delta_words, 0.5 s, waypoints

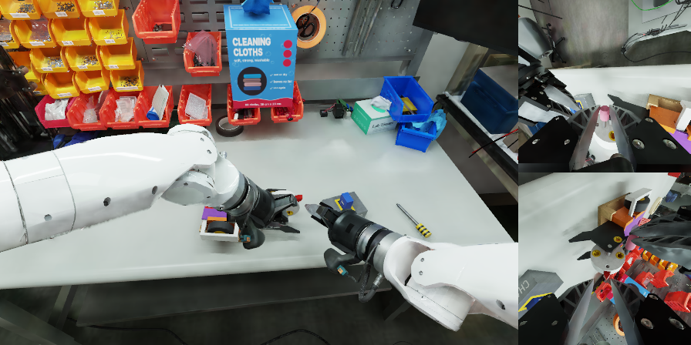R 126 523 385, -49 44 76, -68 -74 0, 26. L 47 525 350, 50 84 21, -86 50 7, 13. Camera 658, 0 73 69, 100 0 0

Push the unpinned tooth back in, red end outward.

R right 29 up 6 away 3 tipnear 4 ccw 8 tipright 3 open 1 L right 24 down 13 away 4 tipaway 0 close 13
